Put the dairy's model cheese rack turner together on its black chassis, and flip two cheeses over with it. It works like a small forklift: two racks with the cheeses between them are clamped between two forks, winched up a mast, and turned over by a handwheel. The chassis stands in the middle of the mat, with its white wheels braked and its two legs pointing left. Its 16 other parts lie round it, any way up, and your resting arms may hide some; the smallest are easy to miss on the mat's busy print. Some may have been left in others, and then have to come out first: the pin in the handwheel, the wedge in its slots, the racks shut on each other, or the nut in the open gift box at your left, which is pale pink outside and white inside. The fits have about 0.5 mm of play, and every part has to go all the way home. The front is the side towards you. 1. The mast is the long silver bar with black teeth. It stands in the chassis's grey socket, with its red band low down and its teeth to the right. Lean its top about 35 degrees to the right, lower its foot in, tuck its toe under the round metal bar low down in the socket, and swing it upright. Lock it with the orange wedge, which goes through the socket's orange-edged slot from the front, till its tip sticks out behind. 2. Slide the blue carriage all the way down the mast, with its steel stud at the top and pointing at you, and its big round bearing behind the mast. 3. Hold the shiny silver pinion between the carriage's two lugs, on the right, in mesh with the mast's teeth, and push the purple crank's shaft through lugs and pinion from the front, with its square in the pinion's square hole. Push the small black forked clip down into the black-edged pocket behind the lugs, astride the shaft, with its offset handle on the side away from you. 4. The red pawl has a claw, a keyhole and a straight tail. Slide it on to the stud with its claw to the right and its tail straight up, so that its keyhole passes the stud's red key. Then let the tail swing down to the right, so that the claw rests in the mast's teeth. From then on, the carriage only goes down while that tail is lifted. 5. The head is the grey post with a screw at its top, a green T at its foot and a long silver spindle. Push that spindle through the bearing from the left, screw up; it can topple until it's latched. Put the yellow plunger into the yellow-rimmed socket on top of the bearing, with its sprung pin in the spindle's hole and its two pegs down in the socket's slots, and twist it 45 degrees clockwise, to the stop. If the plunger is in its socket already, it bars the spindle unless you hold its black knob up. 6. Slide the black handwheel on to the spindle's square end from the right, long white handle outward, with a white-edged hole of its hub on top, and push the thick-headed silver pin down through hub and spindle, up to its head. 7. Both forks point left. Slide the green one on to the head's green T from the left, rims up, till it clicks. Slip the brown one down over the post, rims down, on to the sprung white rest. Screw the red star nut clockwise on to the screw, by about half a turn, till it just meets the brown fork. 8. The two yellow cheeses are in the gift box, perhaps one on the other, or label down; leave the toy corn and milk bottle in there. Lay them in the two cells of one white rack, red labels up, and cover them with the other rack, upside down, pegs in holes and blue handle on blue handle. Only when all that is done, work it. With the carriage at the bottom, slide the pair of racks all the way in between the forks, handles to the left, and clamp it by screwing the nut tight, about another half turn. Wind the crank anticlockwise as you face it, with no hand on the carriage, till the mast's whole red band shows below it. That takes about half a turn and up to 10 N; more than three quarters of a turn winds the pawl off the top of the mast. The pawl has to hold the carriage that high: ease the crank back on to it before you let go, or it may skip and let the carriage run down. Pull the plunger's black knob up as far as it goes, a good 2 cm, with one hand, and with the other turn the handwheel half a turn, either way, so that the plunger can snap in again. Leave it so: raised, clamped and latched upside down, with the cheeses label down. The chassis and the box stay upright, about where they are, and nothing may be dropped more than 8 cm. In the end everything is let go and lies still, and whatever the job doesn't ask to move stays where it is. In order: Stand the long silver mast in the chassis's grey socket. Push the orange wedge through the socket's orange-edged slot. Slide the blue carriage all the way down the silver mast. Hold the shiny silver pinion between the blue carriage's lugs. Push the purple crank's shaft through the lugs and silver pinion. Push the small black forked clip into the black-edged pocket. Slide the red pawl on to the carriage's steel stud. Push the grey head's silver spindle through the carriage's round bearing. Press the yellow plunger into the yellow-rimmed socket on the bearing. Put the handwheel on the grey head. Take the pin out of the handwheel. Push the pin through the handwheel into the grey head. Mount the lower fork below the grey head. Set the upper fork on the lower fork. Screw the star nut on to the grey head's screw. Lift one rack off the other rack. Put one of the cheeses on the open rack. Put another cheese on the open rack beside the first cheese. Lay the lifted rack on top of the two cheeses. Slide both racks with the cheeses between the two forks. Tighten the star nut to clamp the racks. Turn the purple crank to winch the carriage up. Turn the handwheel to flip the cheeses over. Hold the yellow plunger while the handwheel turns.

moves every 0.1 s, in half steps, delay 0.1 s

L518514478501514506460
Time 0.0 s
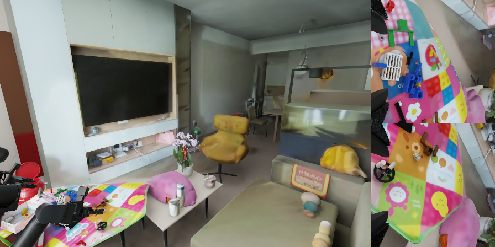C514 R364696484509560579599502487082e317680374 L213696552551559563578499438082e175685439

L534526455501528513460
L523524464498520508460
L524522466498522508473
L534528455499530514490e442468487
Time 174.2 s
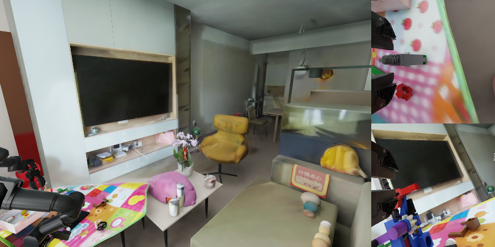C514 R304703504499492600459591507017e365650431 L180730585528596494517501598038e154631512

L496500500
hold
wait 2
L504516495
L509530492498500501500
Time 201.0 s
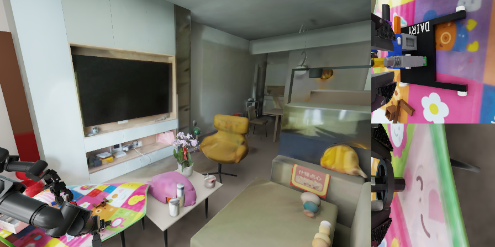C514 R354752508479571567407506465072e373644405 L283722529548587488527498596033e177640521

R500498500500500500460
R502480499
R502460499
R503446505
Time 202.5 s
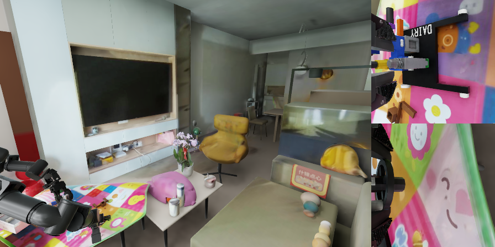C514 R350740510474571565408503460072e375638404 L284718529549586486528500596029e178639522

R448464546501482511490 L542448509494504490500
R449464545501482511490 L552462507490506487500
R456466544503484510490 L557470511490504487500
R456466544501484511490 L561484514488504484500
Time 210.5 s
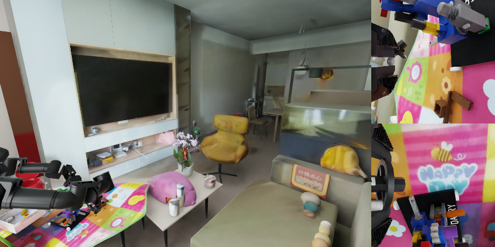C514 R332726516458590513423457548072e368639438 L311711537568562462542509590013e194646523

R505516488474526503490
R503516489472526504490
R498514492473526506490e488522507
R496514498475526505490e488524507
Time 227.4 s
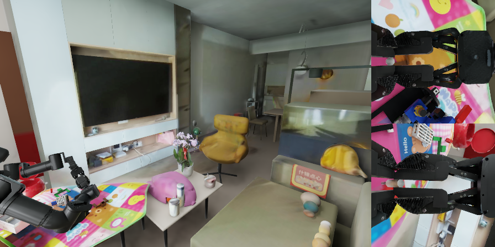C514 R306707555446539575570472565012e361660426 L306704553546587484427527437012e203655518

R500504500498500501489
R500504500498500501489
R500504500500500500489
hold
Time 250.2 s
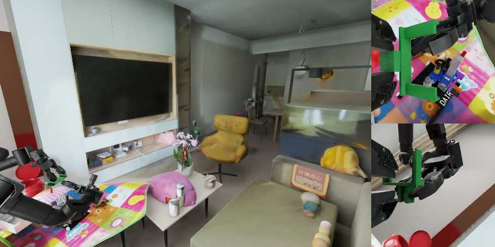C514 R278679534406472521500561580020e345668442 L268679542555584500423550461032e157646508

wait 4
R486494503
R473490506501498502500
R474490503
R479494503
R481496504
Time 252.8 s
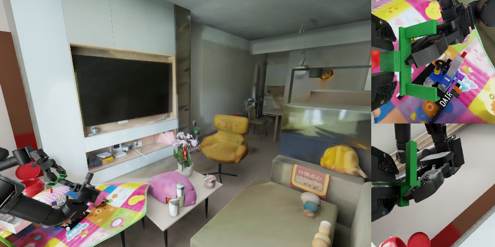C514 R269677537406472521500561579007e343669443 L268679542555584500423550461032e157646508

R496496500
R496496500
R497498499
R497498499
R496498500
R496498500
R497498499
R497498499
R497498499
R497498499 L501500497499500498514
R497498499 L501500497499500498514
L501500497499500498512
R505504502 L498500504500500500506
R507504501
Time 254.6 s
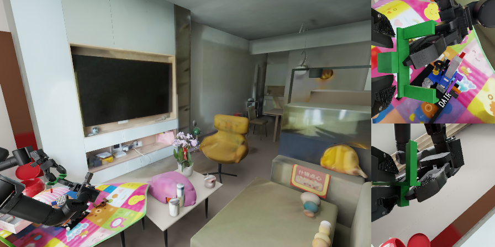C514 R269676536406472520499560580007e343669443 L268679542555583500423551461044e156646508

L475464500
L469452502
L470452501
L483470503
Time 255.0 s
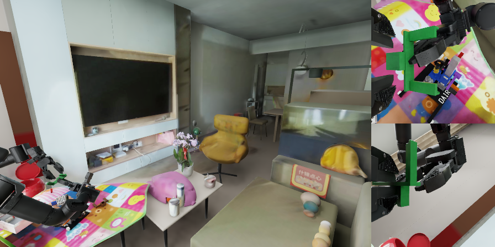C514 R269676536406472521499560580007e343669443 L263671542555583499423551460044e153643507

L496490500
L499498498
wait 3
R529500498497504499494
R555502496494510497494
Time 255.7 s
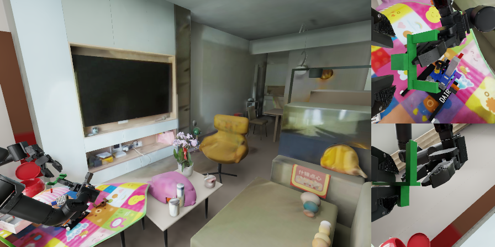C514 R270676536407472522500561579007e344669441 L262670542555583500423551461044e152641507

R543508499489520493494
R511508499486524492494
R489508493484524493494
R485508494481528490494
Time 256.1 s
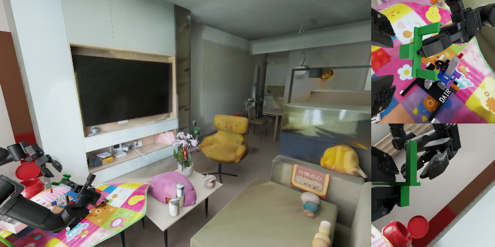C514 R276679537411481541518569570007e350669431 L262670542555583500423551461044e152641507

R486502492478526490494
R491496489476524490494
R495494491475522489494e506506453
R494496490475520489494e501506461
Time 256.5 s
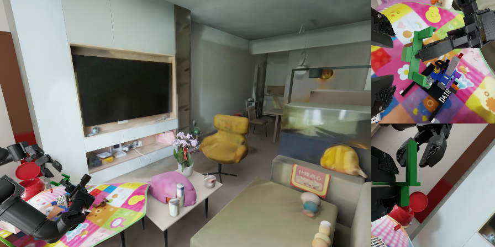C514 R275680537420499560537578550007e352670420 L262669542555583500423551461044e152641507

R490500494475518489494
R483512498473516485494
R474522503471514485494
R465526506471512485494
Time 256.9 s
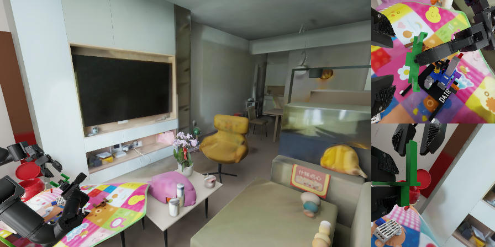C514 R273684537430521569551582526007e351672418 L262669542555583500423551461044e152641507

R461528508472510484494
R460528507472508484494
R460528507470506483494
R460526507471504482494
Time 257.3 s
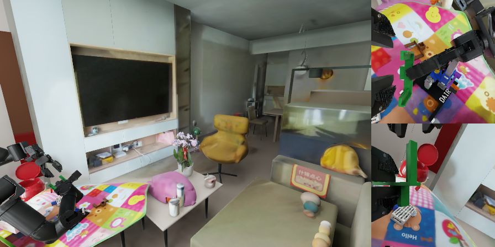C514 R266692538440546565562578503007e346674426 L262669542555583500423551461044e152641507

R463528507470504480494e457508561
R464530505469504478494e452504566
R461526504470502480494
R464528505470502480494
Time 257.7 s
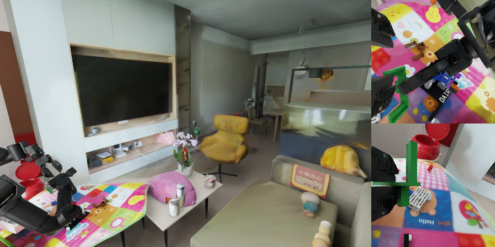C514 R259698539451568554573566484007e338674438 L262669542555583500423551461044e150640506

R480516505484502488494 L475506493507492501488
R491504505 L448512486514484501488
R502504503e513488506 L439536482513484502490
Re516486507 L445554480507486501500
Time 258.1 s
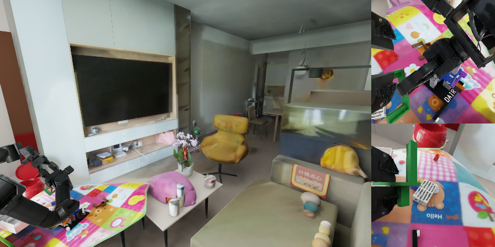C514 R256700539454574549576561479007e334673444 L255671540556582511427555459034e142631500

L453556483503488501500
L456558483503490501500
L460562486502490499500
L459564484500490500500
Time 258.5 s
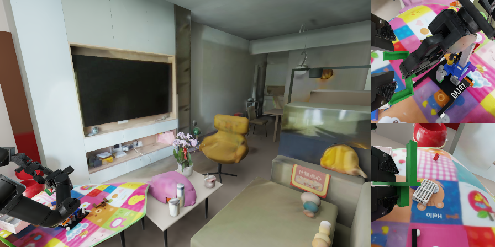C514 R256700539455574549577561479007e336672445 L247682538557580519432559456033e134614492

Re515488506 L473544488
Re517486506 L478536490498496501500
L484532495501496497500
L483534494499496498500
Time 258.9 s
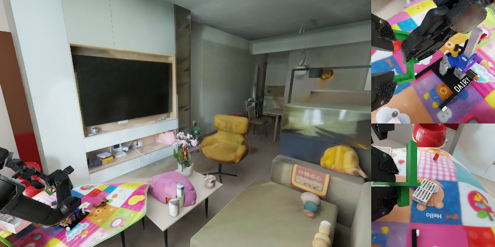C514 R256700539455574549577561479007e337671446 L243689537557579521435560453033e133607490

L484528493500496500500
L488522495
L491518496500498500500
L492514498
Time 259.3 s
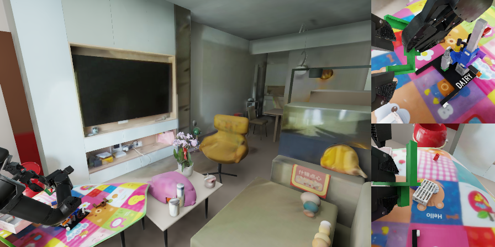C514 R256700539455574549577561479007e338670446 L240694535557579522436560452033e133605489

Re512488505 L493514499500496500500
Re513488506 L493512499
L494512497e503490501
L495512498501498497500
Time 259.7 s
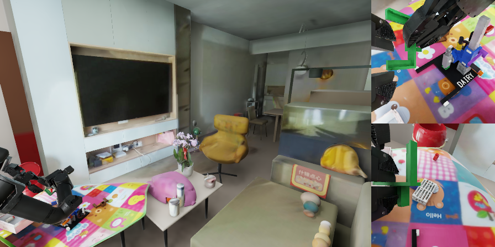C514 R256700539455574549577561479007e339669446 L239696535557579524437560451033e133605489

L497510499
L496506498
hold
hold
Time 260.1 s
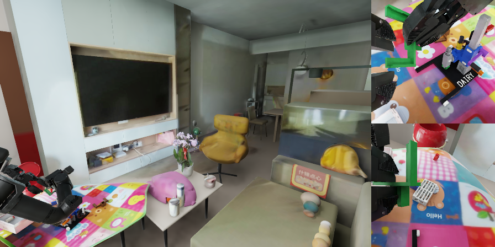C514 R256700539455574549577561479007e339669446 L239696535557578524438561451033e133604489

hold
hold
L506514506
L512524509501500502500
L510520506
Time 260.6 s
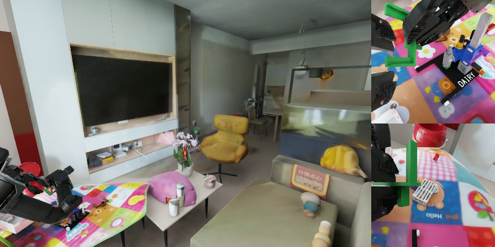C514 R256700539455574549577561479007e339669446 L240699536557579524437560451033e133607490

L512514505
L510514506
L512514505
L507512505
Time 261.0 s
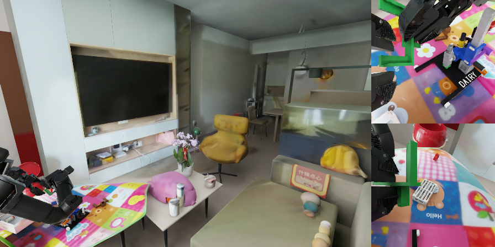C514 R256700539455574549577561479007e339669446 L242702536557579524437560451033e133614491

L507508505
L505508504
L506508503
L505510504
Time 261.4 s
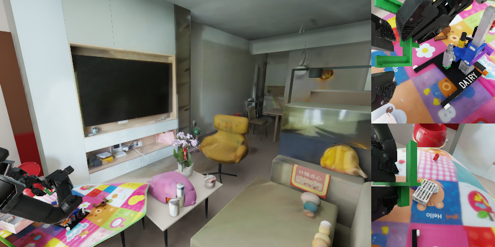C514 R256700539455574549577561479007e339669446 L243703537557579524437561451033e134618491

L505506504
L502504503500500500468
L501502502500500500468
L500500500500500500477
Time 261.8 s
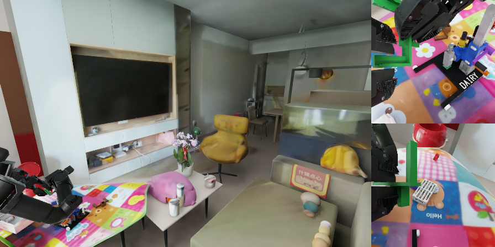C514 R256700539455574549577561479007e339669446 L244704538557578524438561451018e134620491

L500500500500500500483
L500500500500500500483
L500500500500500500483
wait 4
R500500500500500500514
R500500500500500500514
R500500500500500500511
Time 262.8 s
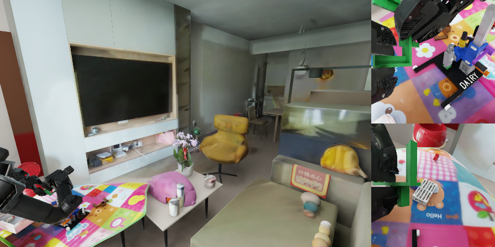C514 R256700539455574549577561479015e339669446 L244704538557578524438561451018e134621491

R500500500500500500505
hold
hold
hold
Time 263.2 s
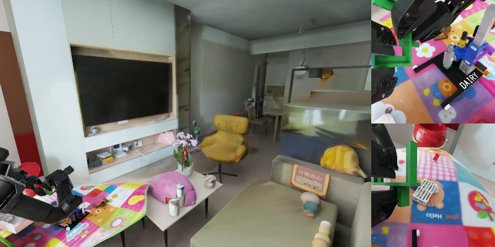C514 R256700539455574549577561479019e340669446 L244704538557578524438561451018e134621491

R509482488
R521466477
R527458475
R527460475
R514476485
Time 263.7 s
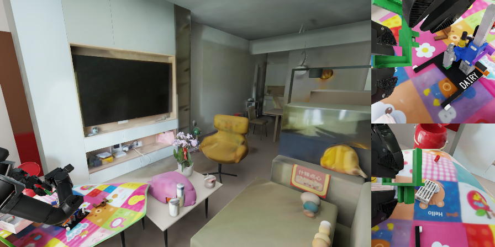C514 R260692534454574549577561479019e343668444 L244704538557578524438561451018e134621491

R505494497
hold
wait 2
R495524480501508506500 L504514495490496499490
R491544459502518512500 L508526491478492498490
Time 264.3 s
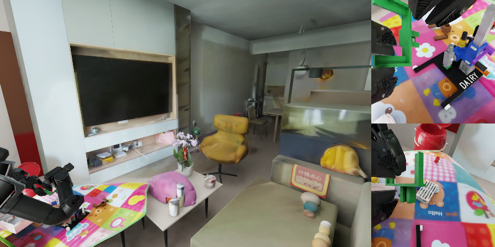C514 R261692534455573552575562478019e344670439 L244706537557579523438559448018e134622492

R484552447501516513500 L511526491477492497490
R479548447503516514500 L514524492478490494490
R482550448504518516500 L513528490478490494490
R483552445502514515500 L511526491478492494490
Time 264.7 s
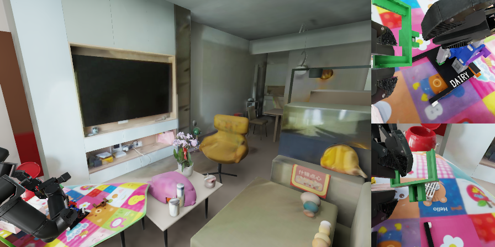C514 R259703524456566561565570471019e342677423 L246711535558581513444551435018e136630492

R484552447502516515500 L511528491478492494490
R485552449502518515500e469524405 L511528491475490493490
R480552445501516513500 L510528490478492494490
R485550449502518515500 L509528492478492494490
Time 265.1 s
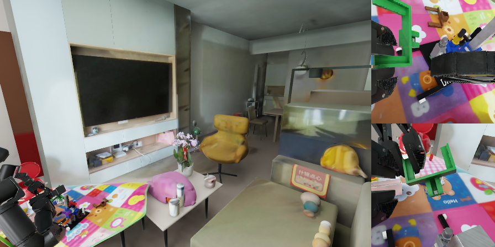C514 R256712515458560568554577466019e337682405 L248717533561579504450542424018e138637491

R484552447503518517500 L512528489476492490490
R484556447501516513500 L511526491479492491490
R485558449501516513500 L509530488477492492490
R487558448502518515500 L510532485476492490490
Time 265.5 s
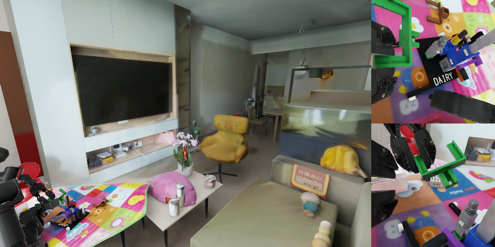C514 R254721507461552576540584463019e331682390 L250722531565575495457532416018e140643491

R485556449501516513500 L509530488478492490490
R482556448501516513500 L509530488478492490490
R485556449502520515500e445492439 L511532487476492490490
R484556447501518513500e444492446 L511532487478494490490
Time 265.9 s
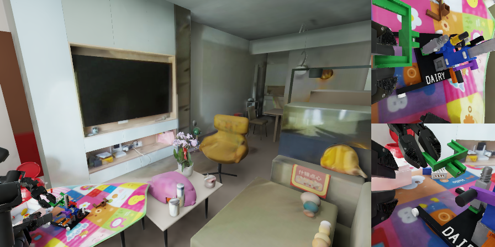C514 R251731498466545582526589462019e324681380 L252728528571569487464520409018e143650489

R494536469498510505500 L513534486476492486490
R501516490 L513542483471488485490
L517546481472490486490e533558477
L518540483477492488490e533554477
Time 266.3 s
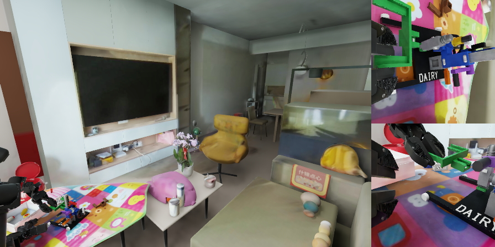C514 R250736493469545583522589460019e319680375 L255736525579558480471506405018e147659487

L516526491484492488490
L512520493492496493490
L515516494495498498490
L515512494
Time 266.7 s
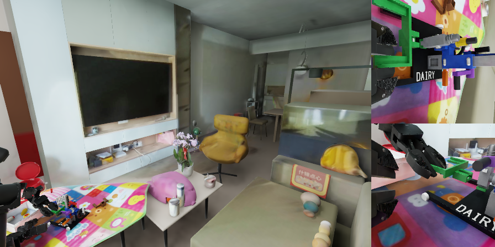C514 R250736494469545583522589460019e319680375 L258741524582552478475500403018e152665484

L511510496498500497490
L510510497
L509510495
L510506497497500499490
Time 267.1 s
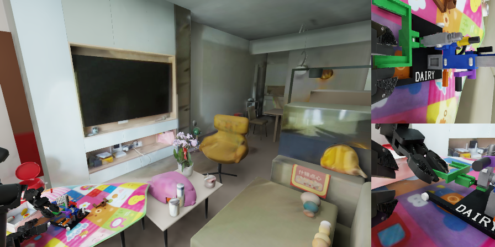C514 R250736494469545584522589460019e319680375 L260743523583551478475499403018e154668484

L510506497
L508506498
L506502499
hold
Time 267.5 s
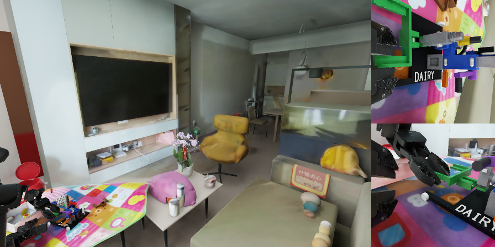C514 R250736494469545584522589460019e319680375 L261744523583551478475498403018e155669484

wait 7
L505500497
L510500497
L512500498
L507500501
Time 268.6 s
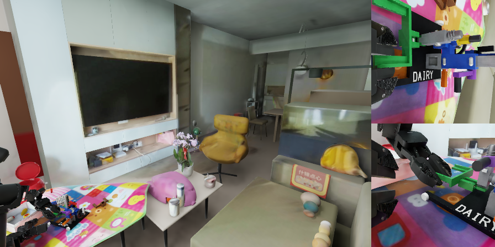C514 R250736494469545584522589460019e319680375 L263744522583551477475498403018e156669484

L506500499
L508500498
L512500498
L508500498
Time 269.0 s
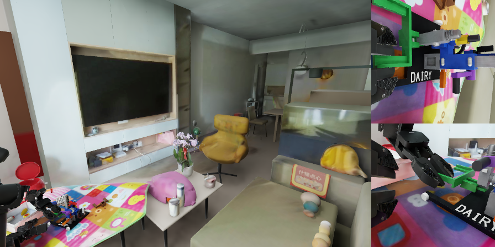C514 R250736494469545584522589460019e319680375 L264743522583551477475498403018e157669484

L503502498
hold
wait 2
L502502499497500499490
L503500501
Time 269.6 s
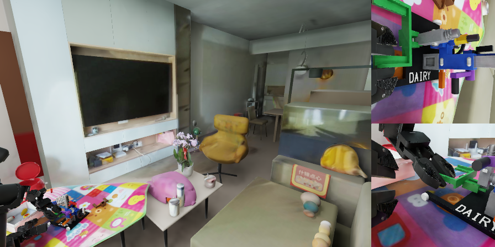C514 R250736494469545584522589460019e319680375 L265744522583550477475498403018e158670484

L506500503496504500490
L510500506497508499490
L515500506500510500490
L513500506500512500490
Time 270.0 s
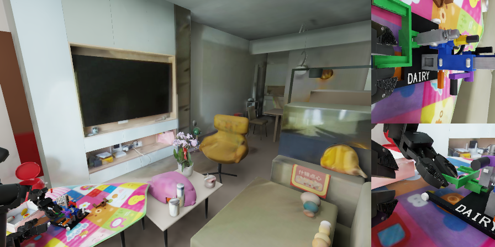C514 R250736494469545584522589460019e319680375 L267744522582550473470496405018e160671486

L515500503500506500490
L518500499
L516500496
L510500497
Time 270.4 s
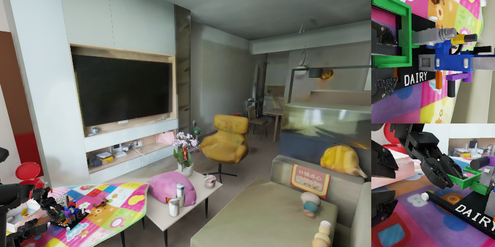C514 R250736494469545584522589460019e319680375 L270743522581550470468496405018e163672488

L506502499
L508502498
L510500497
L510500497
